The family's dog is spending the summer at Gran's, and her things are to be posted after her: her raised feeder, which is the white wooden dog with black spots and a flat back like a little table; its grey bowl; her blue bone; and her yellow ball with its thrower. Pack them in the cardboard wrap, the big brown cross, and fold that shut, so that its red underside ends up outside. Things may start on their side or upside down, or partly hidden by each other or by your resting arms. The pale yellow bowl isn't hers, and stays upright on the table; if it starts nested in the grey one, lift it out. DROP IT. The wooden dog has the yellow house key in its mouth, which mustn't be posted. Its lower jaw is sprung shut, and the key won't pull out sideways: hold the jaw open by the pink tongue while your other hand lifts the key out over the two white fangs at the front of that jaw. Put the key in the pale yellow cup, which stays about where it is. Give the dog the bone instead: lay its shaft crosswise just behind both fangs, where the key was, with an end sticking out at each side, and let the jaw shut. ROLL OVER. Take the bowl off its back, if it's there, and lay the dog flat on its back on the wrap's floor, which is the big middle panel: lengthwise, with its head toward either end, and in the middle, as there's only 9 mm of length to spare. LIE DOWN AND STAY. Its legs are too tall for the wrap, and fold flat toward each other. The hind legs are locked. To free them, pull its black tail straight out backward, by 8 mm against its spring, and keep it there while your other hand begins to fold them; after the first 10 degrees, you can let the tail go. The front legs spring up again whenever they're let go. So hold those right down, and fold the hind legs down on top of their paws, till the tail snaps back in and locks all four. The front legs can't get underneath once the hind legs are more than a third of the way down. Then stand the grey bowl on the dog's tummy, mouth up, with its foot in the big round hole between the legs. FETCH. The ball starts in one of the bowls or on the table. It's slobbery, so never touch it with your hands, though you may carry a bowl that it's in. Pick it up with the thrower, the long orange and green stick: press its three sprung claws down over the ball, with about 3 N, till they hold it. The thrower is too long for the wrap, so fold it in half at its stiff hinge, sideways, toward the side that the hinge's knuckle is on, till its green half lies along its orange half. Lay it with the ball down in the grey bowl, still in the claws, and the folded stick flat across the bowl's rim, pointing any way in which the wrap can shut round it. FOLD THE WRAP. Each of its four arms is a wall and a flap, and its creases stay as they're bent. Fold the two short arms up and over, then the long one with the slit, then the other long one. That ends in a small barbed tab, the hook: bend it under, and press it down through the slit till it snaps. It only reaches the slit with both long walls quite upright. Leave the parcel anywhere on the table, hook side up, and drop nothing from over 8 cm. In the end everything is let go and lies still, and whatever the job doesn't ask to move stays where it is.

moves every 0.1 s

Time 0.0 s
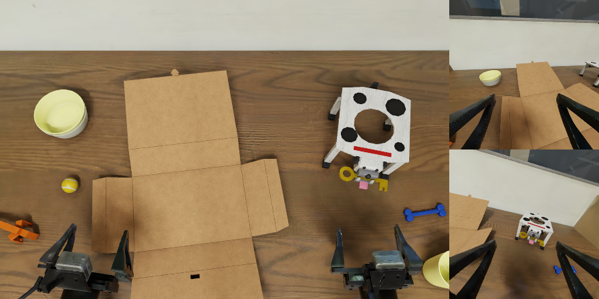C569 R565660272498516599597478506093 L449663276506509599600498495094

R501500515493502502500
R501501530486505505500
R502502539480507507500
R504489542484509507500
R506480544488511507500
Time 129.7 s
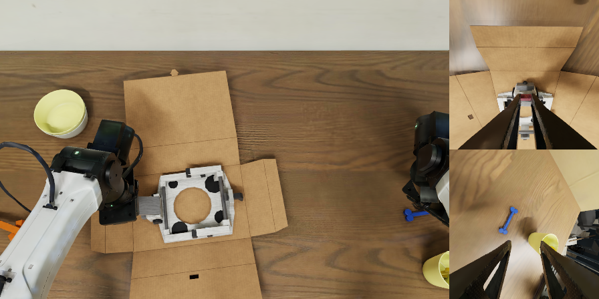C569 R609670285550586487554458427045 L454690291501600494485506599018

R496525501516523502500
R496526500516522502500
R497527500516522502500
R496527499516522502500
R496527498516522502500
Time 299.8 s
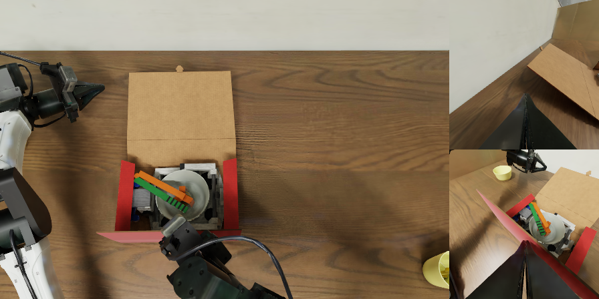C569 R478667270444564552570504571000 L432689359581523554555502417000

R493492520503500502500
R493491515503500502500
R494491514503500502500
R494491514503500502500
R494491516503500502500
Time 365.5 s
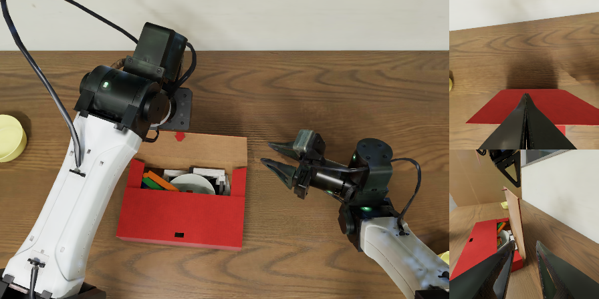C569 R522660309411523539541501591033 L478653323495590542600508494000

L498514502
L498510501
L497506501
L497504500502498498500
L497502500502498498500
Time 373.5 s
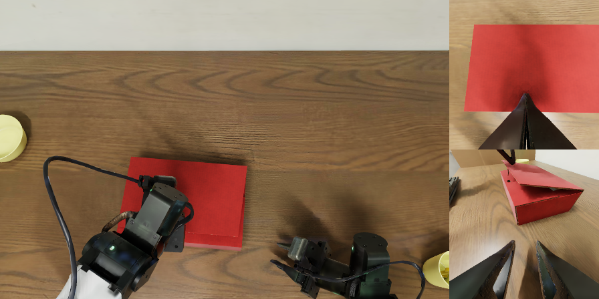C569 R528691265420551533540503592033 L474685279497591542600505497000

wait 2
L500504499
L500508498
L499513496
L499513498
L499512498
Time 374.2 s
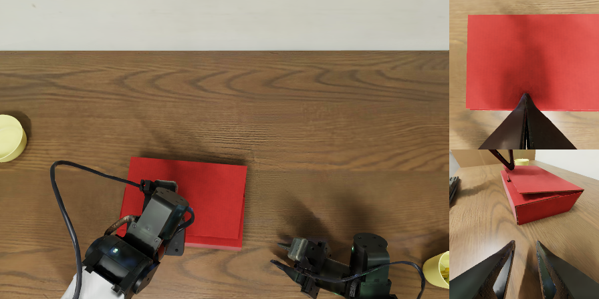C569 R528691265420551533540502592033 L474688277497591541600505496000

L500512498
L499513497500501500500
L498513496499501501500
L496515492496501502500
L495515490495501502500
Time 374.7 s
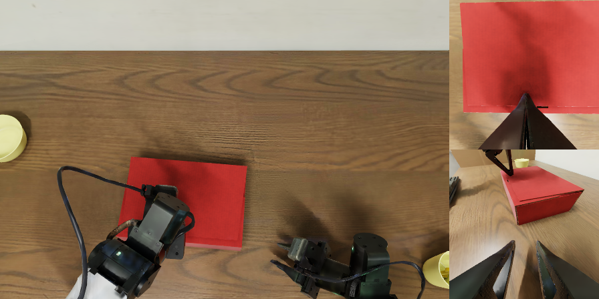C569 R528691265420551533540503592033 L474692276496591541600506496000

L494519486493501503500
L492524482491501504500
L492523483491501503500
L493521485492501503500
L497510496498500501500
L502500507503500498500
L500503504
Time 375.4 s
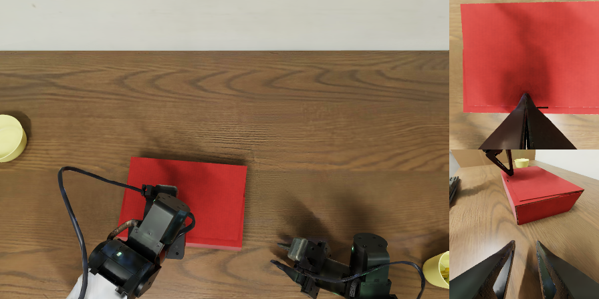C569 R528691265420551533540503592033 L474692277496591542600506496000

L500504502
L500504501
L500504501
L500504501
L500504501
L500504501
L500504501
L500504501
L500504501
L501504501
L501504501
L500504501
L501485503507500496500
L503466504513501492500
L495462493518500488500
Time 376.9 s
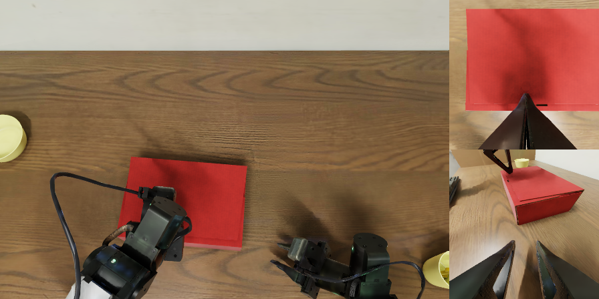C569 R528691265420551533540503592033 L474688276499588547600503496000

L491464486521500487500
L491478486516500490500
L492487489512500492500
L493492490510500494500
L493492490509501494500
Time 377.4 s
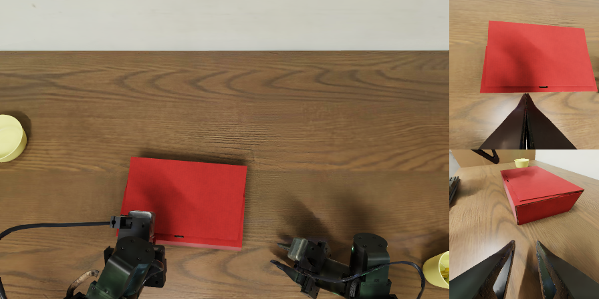C569 R528691265420551533540503592033 L469684269507580560600494496000

L495491493509501494500
L497491495508501495500
L498492496507501496500
L498492497506500496500
L497493497506500497500
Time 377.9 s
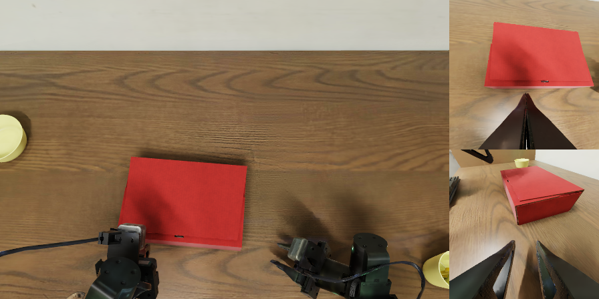C569 R528691265420551533540503592033 L467683266510575565599490495000

L497493496505500497500
L497494496505501497500
L499493499504501497540
L500494501503501498540
L501493502503501498540
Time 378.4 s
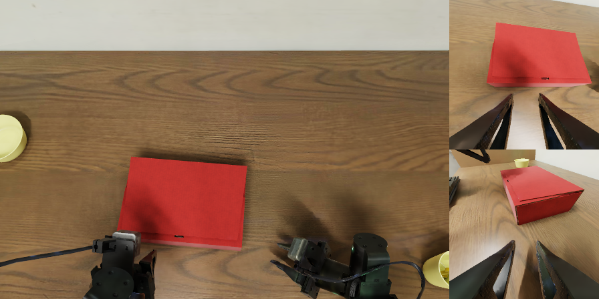C569 R528691265420551533540503592033 L466683264512573567599488495044

L501493503503500498521
L501493503503500498512
L500493503503500498500
L501493503503500498500
L501493503503500499500
L500493503503500499500
L500493503503500498500
L501493503503501498500
L501493502503501498500
L501493503503500498500
L501493503503500498500
L500493503503500499500
L501493503503500499500
L501493503503501498500
L501493503503500498500
L501493503503501498500
L501493503503500499500
L501493503503500499500
L500493503503500498500
L500493503503500498500
L501493503503501498500
L501493503503501498500
L501493503503500498500
L500492503503500499500
L500492503503500499500
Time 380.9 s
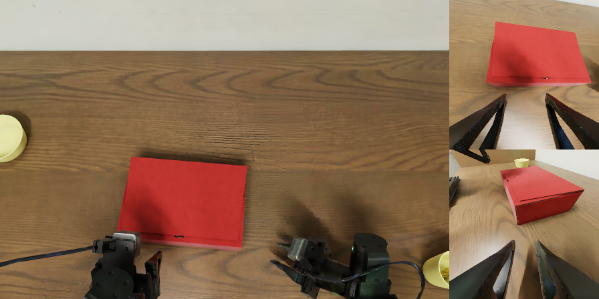C569 R528691265420551533540503592033 L466683263512573567599488495060

L501492503504500498500
L501492504504501498500
L501492504504500498500
L502492504504501498500
L501491504504500498500
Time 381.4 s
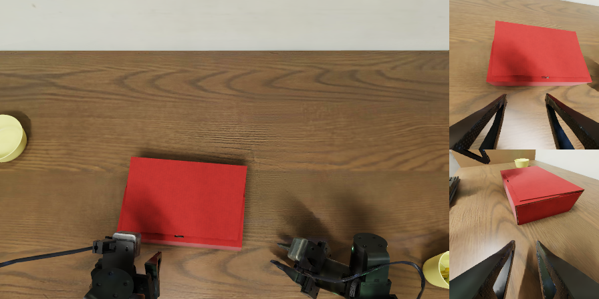C569 R528691265420551533540503592033 L466684263512574567599488495060

L502491504504501498500
L502491504504501498500
L502491504504501498500
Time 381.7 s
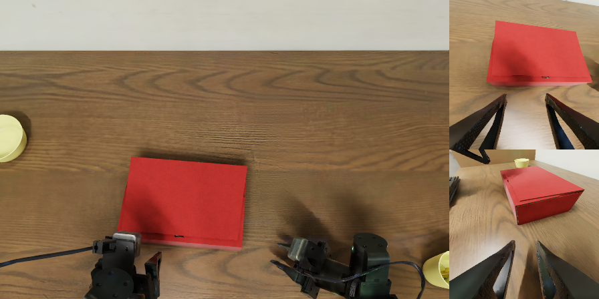C569 R528691265420551533540503592033 L466684263512574567599488495060

done
